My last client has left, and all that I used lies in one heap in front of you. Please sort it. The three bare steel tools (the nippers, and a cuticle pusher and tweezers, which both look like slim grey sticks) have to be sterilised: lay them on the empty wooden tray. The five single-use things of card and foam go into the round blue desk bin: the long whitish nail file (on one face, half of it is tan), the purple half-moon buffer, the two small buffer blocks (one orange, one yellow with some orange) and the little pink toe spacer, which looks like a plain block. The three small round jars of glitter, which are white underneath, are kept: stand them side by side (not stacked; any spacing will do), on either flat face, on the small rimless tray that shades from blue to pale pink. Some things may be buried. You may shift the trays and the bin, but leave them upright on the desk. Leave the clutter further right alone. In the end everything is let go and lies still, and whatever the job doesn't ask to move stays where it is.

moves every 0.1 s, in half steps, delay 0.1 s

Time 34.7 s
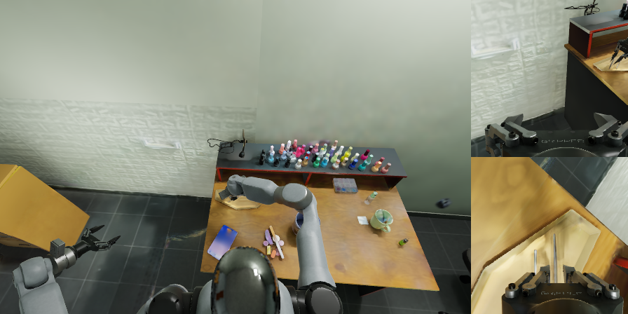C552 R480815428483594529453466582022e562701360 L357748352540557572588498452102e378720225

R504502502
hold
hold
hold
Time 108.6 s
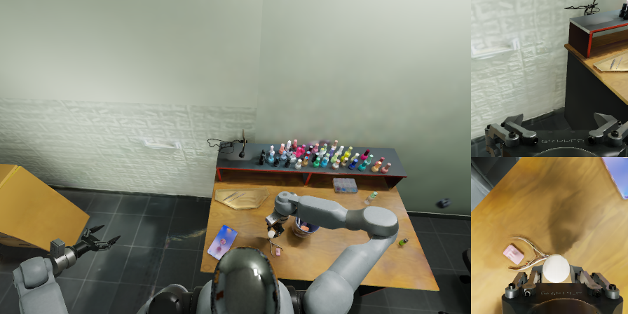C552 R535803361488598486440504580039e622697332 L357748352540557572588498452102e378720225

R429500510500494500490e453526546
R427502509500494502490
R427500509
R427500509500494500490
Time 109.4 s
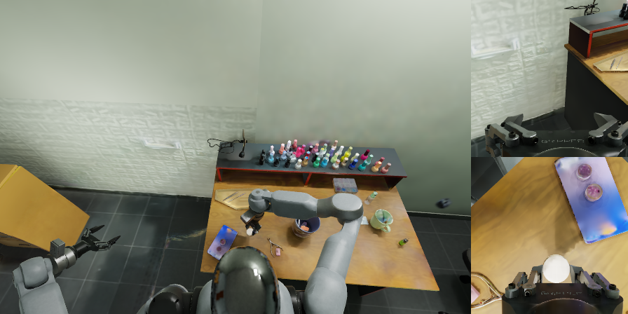C552 R507803364489598486434503575039e600702349 L357748352540557572588498452102e378720225

R427500509500494500490
R427500509500494500490
R427500509
R428504508500496500490
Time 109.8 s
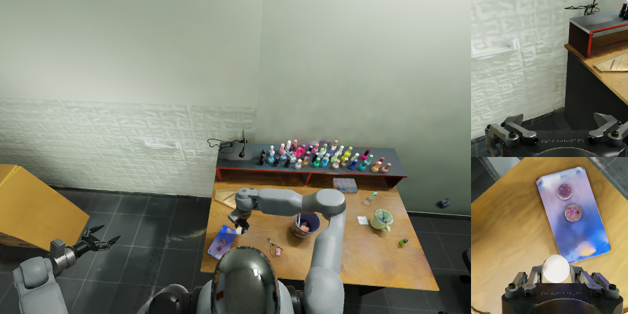C552 R492803366490598486432503573039e587703354 L357748352540557572588498452102e378720225

R430506508500494500490
R456504503
R470516504
R476530503
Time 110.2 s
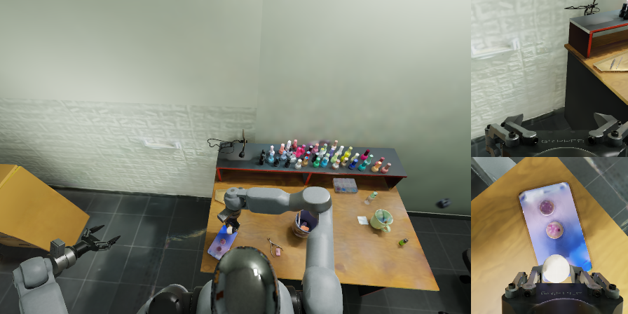C552 R483804367490598485430503571039e577705357 L357748352540557572588498452102e378720225

R474534501500498500490
R484522500
R492518501
R496520500
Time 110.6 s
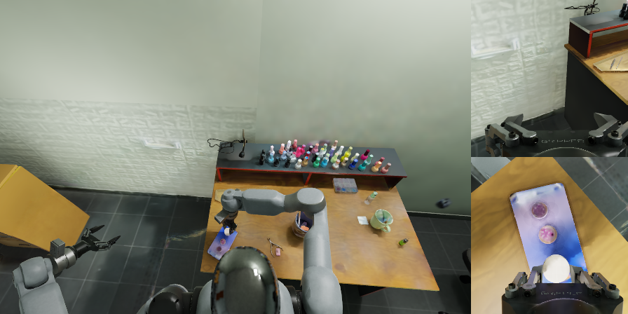C552 R479809367490598485429503571039e574708358 L357748352540557572588498452102e378720225

R498520498
R498516500
R496514500
R498514500
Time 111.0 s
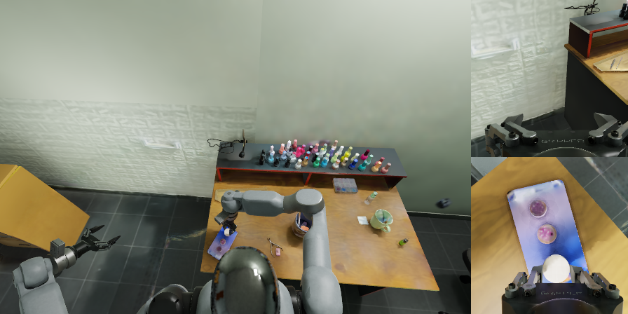C552 R479813367490598485429503571039e573711357 L357748352540557572588498452102e378720225

R498514498e500520496
R498512500e500520496
R496508496
R498504502500500500515
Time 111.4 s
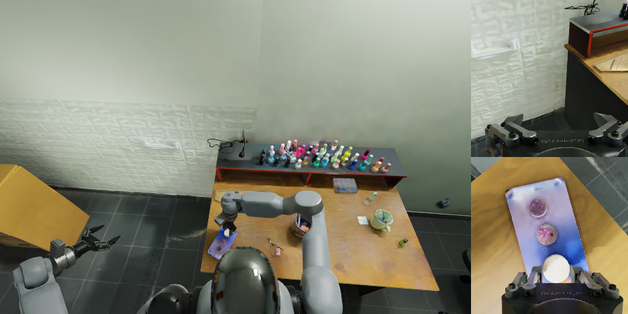C552 R479815367490598485429504571039e573713357 L357748352540557572588498452102e378720225

R498500500500500500515
R498500500500500500514
R498500498500498500505
hold
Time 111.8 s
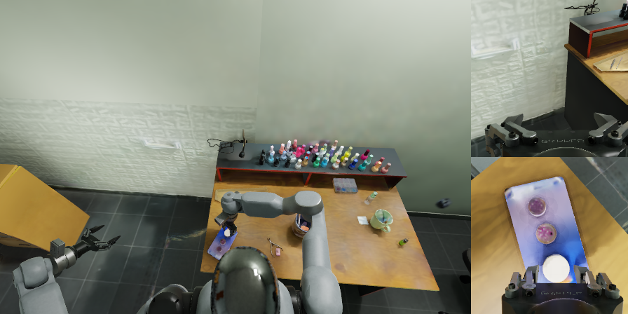C552 R479815367490598485429504571052e573713357 L357748352540557572588498452102e378720225

hold
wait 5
R502474500
R502446500
R520438498502494500500
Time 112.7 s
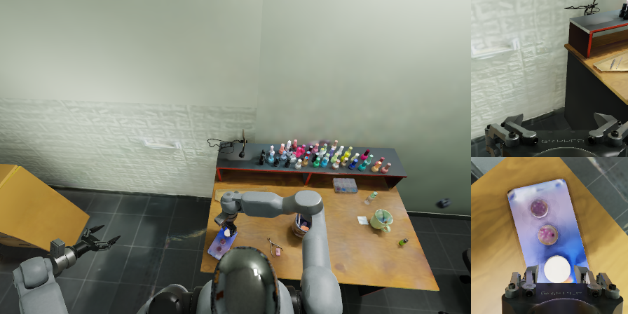C552 R479810367491598485428504570052e574711357 L357748352540557572588498452102e378720225

R541446491502488500500
R558472481504484498481
R562490481504482498481
R565500474502480498486
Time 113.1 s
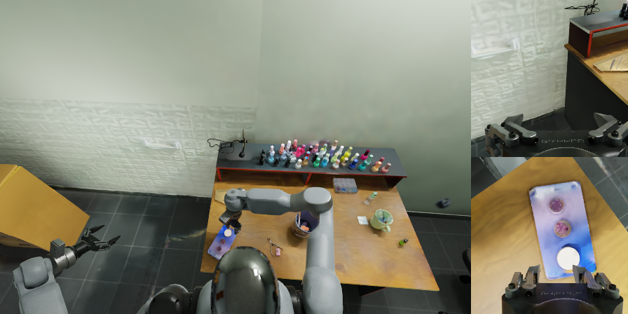C552 R489804364493599486421503562037e582704356 L357748352540557572588498452102e378720225

R568498478504482498500
R568498476504482498500
R565498474504480498500
R566498476504480498500
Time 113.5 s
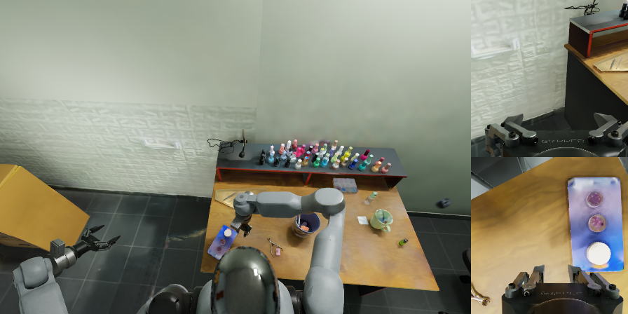C552 R502804359497599488414503550034e591701353 L357748352540557572588498452102e378720225

R563498474504480498500
R566500476504482498500
R565500474504482500500
R565498474504482500500
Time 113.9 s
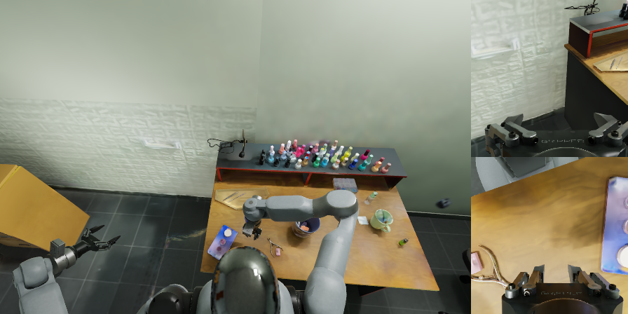C552 R514804355500600491408504539034e600698349 L357748352540557572588498452102e378720225

R563498474504480500500
R563498474504480500500
R563498474504482498500
R563498474504482500500
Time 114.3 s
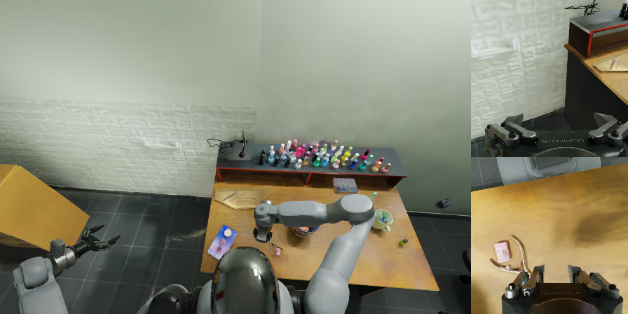C552 R527804351502600494403503525034e610695342 L357748352540557572588498452102e378720225

R561498475504482500500
R540500481502490500500
R530502484500492500500
R533504486502490500500
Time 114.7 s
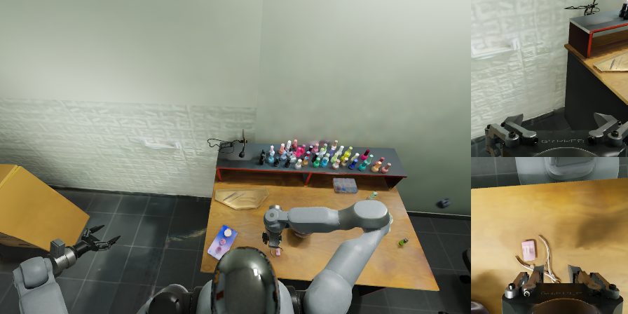C552 R537804347503600497401504514034e619693334 L357748352540557572588498452102e378720225

R537506486502490500500
R523504487500494502500
R519504490500496502500
R517504492502496500500
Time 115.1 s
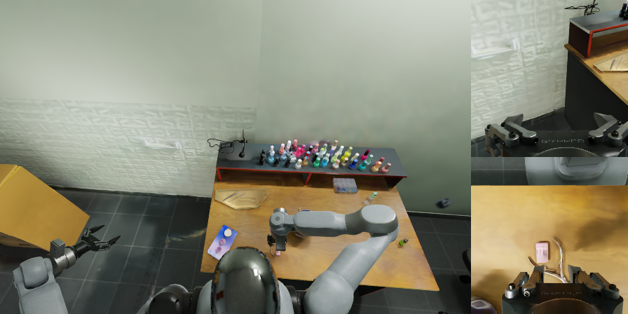C552 R543805345503600498400503508034e623692330 L357748352540557572588498452102e378720225

R515504492502496500500
R511502493
R511502495500498502500
R511502495500496500500
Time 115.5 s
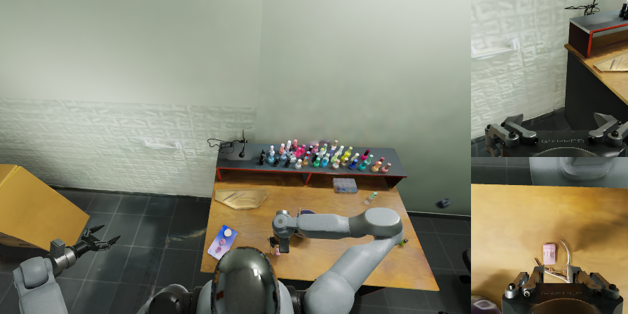C552 R546806344503600499400503505034e626692327 L357748352540557572588498452102e378720225

R511504495
R509504495500498500500
R505502495
hold
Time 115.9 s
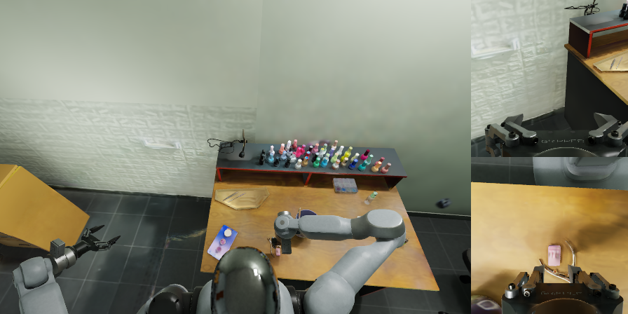C552 R548807343504600499400504504034e627692326 L357748352540557572588498452102e378720225

hold
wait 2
R501516494
R503532488
R504544485
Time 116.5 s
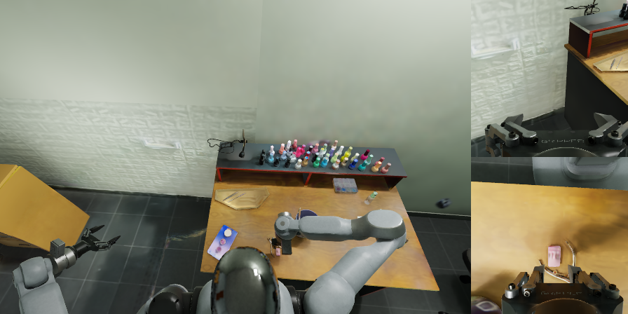C552 R548810342503600500400503504034e627694326 L357748352540557572588498452102e378720225

R503548492
R502538498e496530504
R500530498e498526502
R498514500500500500466
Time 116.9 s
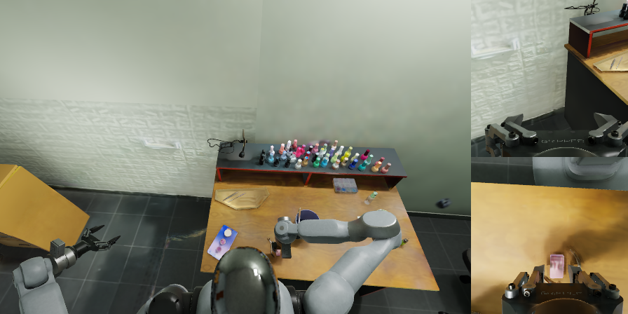C552 R548817341504600499400504504034e626698327 L357748352540557572588498452102e378720225

R500506500500500500466
R498500500500500500477
R498500500500500500487
R498500500500500500487
